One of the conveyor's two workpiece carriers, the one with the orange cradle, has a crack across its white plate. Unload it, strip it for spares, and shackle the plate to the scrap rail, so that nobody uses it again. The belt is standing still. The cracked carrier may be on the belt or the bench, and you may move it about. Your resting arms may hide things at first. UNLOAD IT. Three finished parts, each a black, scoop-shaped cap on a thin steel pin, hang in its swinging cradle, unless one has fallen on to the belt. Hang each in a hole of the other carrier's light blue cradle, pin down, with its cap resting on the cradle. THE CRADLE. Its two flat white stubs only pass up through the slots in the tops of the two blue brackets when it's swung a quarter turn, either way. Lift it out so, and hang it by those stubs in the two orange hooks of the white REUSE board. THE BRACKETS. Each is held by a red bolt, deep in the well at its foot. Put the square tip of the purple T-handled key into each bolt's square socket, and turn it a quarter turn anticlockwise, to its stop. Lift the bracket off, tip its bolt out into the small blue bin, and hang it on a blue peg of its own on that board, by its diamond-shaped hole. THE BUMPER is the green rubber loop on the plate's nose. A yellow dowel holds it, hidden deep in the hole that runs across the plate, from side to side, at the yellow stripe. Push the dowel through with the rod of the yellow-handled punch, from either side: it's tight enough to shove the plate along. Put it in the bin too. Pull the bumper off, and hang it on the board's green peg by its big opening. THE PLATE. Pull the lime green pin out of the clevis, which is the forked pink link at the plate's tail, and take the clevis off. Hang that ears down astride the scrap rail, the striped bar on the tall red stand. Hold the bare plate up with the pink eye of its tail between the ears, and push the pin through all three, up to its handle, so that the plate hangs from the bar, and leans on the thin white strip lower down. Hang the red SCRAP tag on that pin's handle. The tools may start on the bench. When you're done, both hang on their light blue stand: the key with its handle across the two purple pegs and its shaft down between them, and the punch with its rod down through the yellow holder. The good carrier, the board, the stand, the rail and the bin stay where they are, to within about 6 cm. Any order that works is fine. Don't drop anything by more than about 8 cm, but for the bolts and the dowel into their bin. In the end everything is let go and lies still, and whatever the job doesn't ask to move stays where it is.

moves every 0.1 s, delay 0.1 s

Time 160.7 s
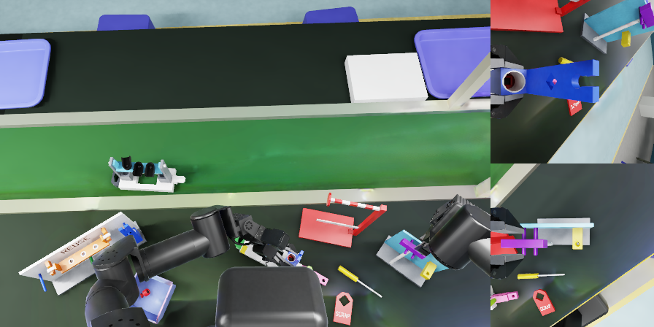C568 R616758297492599490439487422027e640675237 L533794294572560467457502410029e422733270

L475508500505481494490e467506457
L465507500506476494490e461502448
L456504498508475495490e458495443
L449500495510476496490e458486442
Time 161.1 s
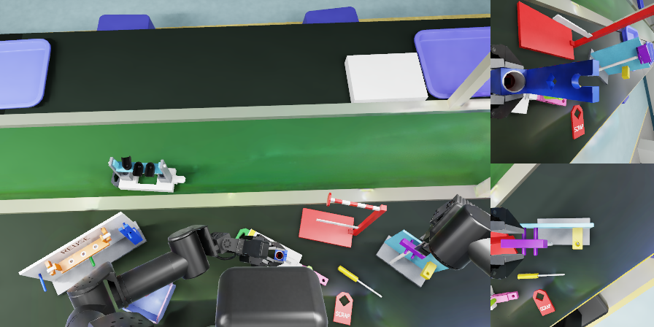C568 R616758297492599490439487422027e640675237 L520795297584555502491518402029e408732251

L446494493510478498490e460479447
L449489491510482499490e465474455
L459485490509486500490e471473466
L469487490507491500490e479477476
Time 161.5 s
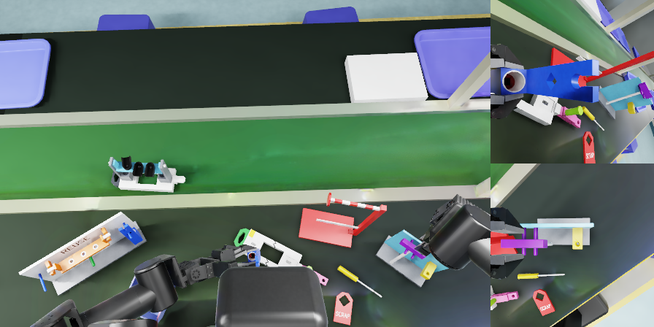C568 R616758297492599490439487422027e640675237 L501789296580549534519534408029e394725234

L482491492504495500490e488485486
L492498495e495493494
L499500497
hold
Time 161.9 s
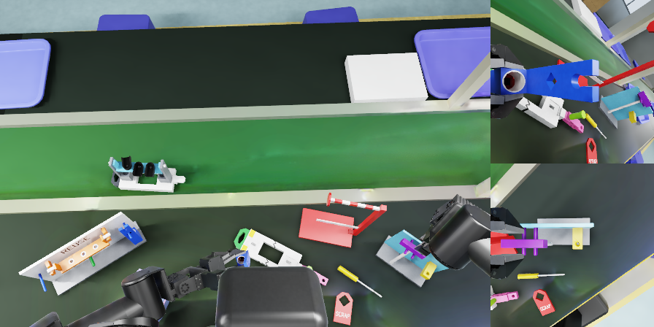C568 R616758297492599490439487422027e640675237 L497787294579548539523537410029e390720229

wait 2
L496501501501499500490e499499498
L488502506503495500490e499498493
L475504512506490499490e498496487
L462506512508487499490e496493480
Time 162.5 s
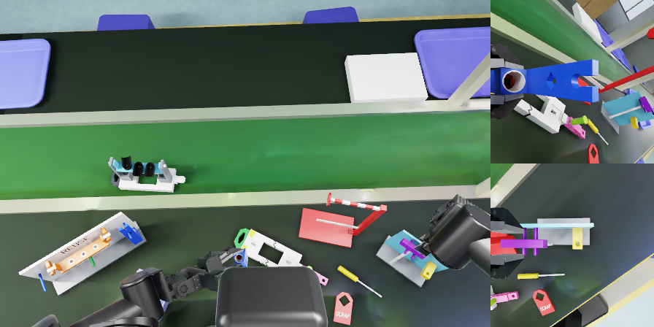C568 R616758297492599490439487422027e640675237 L494786296577545545528540413029e390720227

L449509510509484500490e496490476
L439508506510482500490e495486473
L431506498511482501490e494483471
L425503491511482502490e494479471
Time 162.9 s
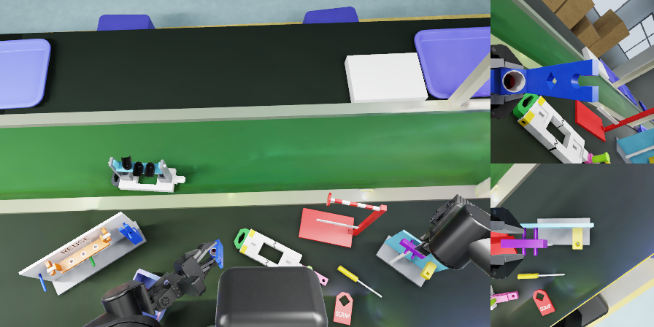C568 R616758297492599490439487422027e640675237 L472787302564533569548553430029e388715218

L422499483510483503490e494477473
L424495477509485503490e494475476
L430492474508488503490e494475480
L438491473507490503490e495477485
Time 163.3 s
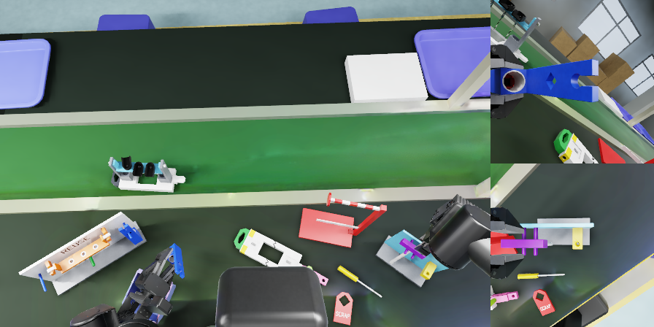C568 R616758297492599490439487422027e640675237 L442783296544520587561565454029e386707208

L448490476506492503490e496480489
L462492481503495502490e497484492
L478495488501497501490e498490495
L491498494e499496498
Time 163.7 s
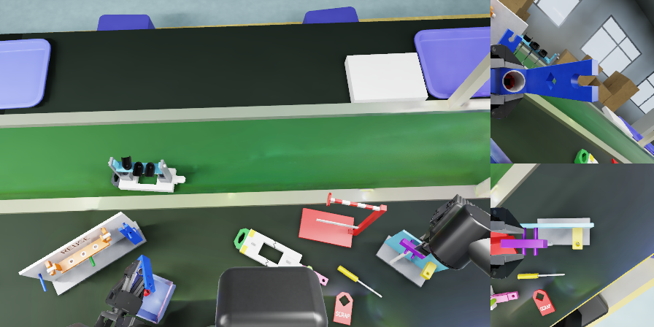C568 R616758297492599490439487422027e640675237 L423778288534514593563569466029e385700203

L498500498
hold
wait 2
L499500500507503516490
L499500500513505533490
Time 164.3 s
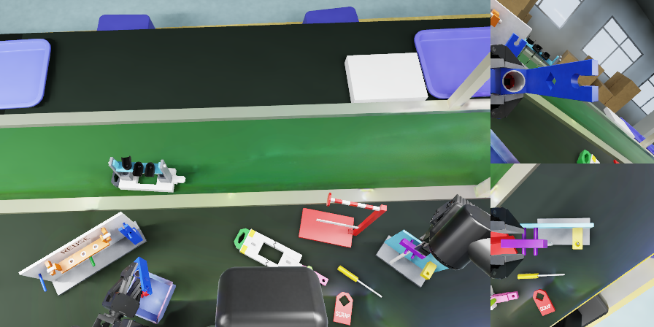C568 R616758297492599490439487422027e640675237 L422779287534514593559574467029e385698202

L499498500514504536490
L500497499514504536490
L499498499514504536490
L499498500514504535490
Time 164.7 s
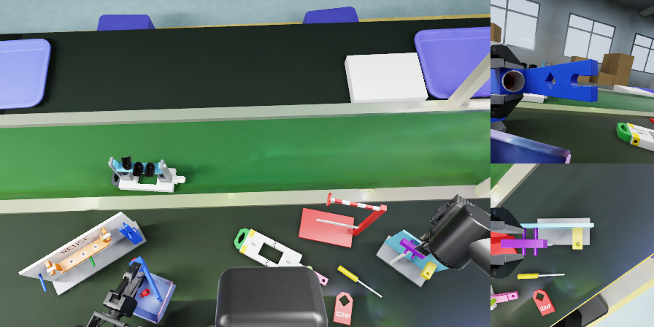C568 R616758297492599490439487422027e640675237 L422778287535514593500599485029e386696197

L500499500511504529490
L501500499509503523490
L500500499509502521490
L500500499508502521490
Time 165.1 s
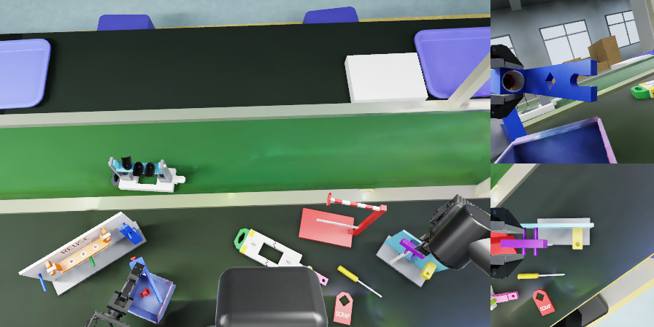C568 R616758297492599490439487422027e640675237 L422778287535514593464593499029e389697194

L499501500508502522490
L499501500509502522490
L499501500508502521490
L499501500508503521490
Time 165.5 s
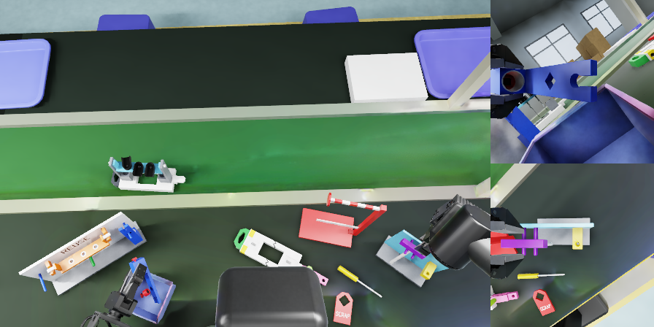C568 R616758297492599490439487422027e640675237 L422778287534514593433573514029e392701191

L498500500509503522490
L498501500509502522490
L498501500505501512490
L498501500
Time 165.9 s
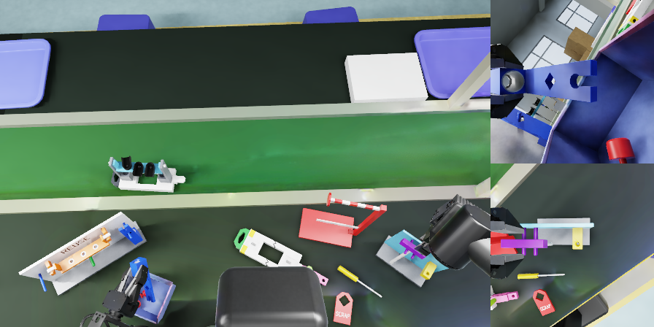C568 R616758297492599490439487422028e640675237 L422778287535514593416550524029e393703190

L499500500494497484490
L499499500488494468490
L504498499486495463490
L503498500486496463490
